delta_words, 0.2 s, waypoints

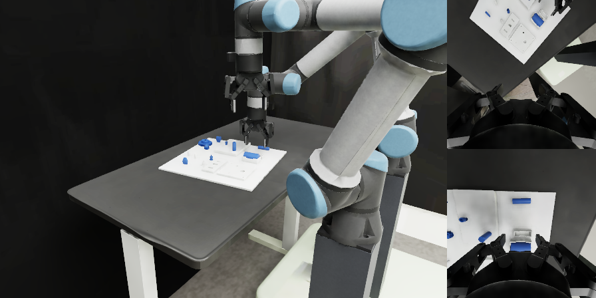R 131 463 1242, 1 100 0, 89 -1 -45, 72. L 74 240 931, 3 100 -3, 98 -2 22, 85. Camera 527, 0 37 93, 100 0 0

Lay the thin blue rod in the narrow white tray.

R right 15 away 30 cw 1 tipleft 1 open 1
